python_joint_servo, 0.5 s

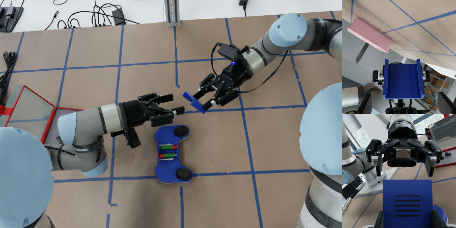R joints 85 -53 83 -52 -40 -132, 502 -75 177, -53 82 -23, 79 37 -50, 62. L joints -90 -121 -130 35 21 182, 488 -8 206, 30 -93 -22, 78 37 -50, 84. Camera 171 -12 823, 42 4 -91, -3 -100 -6
right.servo_j([1.492, -0.927, 1.448, -0.914, -0.705, -2.310])
right.gripper.move(0.062)
left.servo_j([-1.566, -2.118, -2.266, 0.616, 0.372, 3.184])
left.gripper.move(0.084)

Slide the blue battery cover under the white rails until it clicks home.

right.gripper.move(0.021)
left.servo_j([-1.546, -2.057, -2.288, 0.549, 0.357, 3.216])
